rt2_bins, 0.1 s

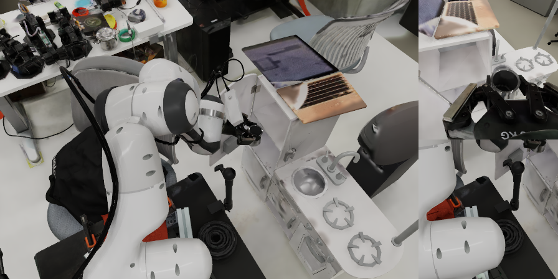R 526 371 185, 80 -27 -54, -32 -95 0, 56. Camera 27 -209 1260, 26 49 -83, 89 -46 0

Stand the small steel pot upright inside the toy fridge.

0 141 137 120 128 128 141 211
